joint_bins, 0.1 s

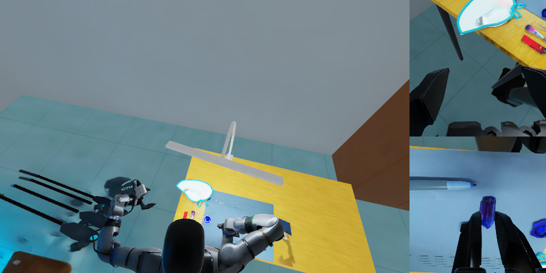R joints -83 -77 117 -44 -31 3 48, 140 -162 55, 0 -1 -100, 18 98 -1, 14. L joints -23 78 -16 13 -39 15 -66, 293 228 133, 38 -67 -64, -86 -50 2, 82. Camera -56 -37 1079, 62 -1 -78, 1 -100 2

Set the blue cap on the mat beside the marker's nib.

139 141 130 140 121 134 122 0 128 128 128 128 128 128 128 255
